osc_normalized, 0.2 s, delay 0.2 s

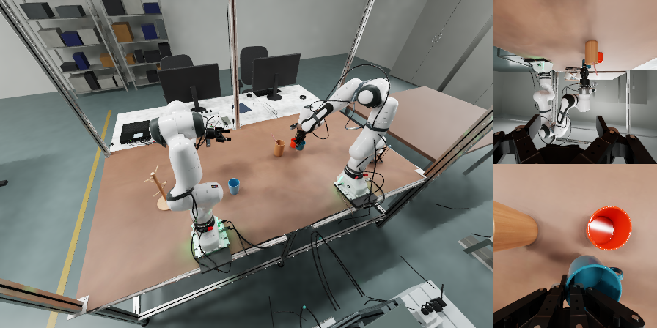R 424 -353 95, 1 3 -100, 27 -96 -3, 8. L 463 212 324, -19 -96 -20, 98 -20 0, 89. Camera -558 478 1093, 66 -25 -71, -35 -94 0

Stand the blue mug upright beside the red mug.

[-0.001, -0.004, -0.005, 0.000, 0.000, 0.000, 0.99, 0.000, 0.000, 0.000, 0.000, 0.000, 0.000, -0.99]
